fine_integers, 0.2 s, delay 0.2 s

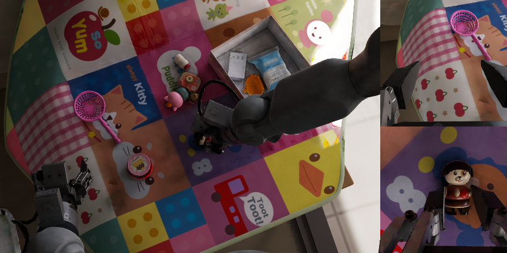R 430 -105 18, 21 23 -95, 74 -67 0, 32. L 464 228 170, 72 -15 -68, -22 -98 -2, 73. Camera 131 66 1280, 27 -11 -96, -38 -93 0
43034,-10510,1752,-27291,-12038,-4290,3197,46450,22790,17031,28001,-3265,12239,7261

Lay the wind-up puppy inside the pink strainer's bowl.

43153,-10486,3594,-27317,-11901,-4464,1544,46451,22778,17033,27999,-3265,12236,7352
